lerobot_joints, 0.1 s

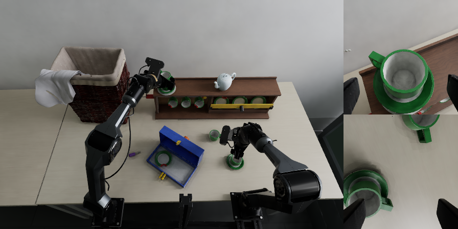R joints 7 78 -39 -8 42 -55, 248 -290 116, 26 -6 -96, 88 -40 26, 77. L joints -27 116 -111 1 39 -2, 518 41 289, 71 -34 -62, -43 -90 1, 97. Camera -158 4 998, 55 0 -83, -3 -100 -3
{"right_j1.pos": 7.4, "right_j2.pos": 78.2, "right_j3.pos": -38.8, "right_j4.pos": -8.1, "right_j5.pos": 41.9, "right_j6.pos": -55.0, "right_grip.pos": 77, "left_j1.pos": -27.1, "left_j2.pos": 116.4, "left_j3.pos": -110.8, "left_j4.pos": 0.8, "left_j5.pos": 38.7, "left_j6.pos": -2.1, "left_grip.pos": 97}

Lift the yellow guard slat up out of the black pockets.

{"right_j1.pos": 1.9, "right_j2.pos": 78.0, "right_j3.pos": -34.6, "right_j4.pos": -6.8, "right_j5.pos": 23.2, "right_j6.pos": -43.7, "right_grip.pos": 69, "left_j1.pos": -26.9, "left_j2.pos": 112.6, "left_j3.pos": -107.2, "left_j4.pos": 0.3, "left_j5.pos": 39.7, "left_j6.pos": -1.7, "left_grip.pos": 98}
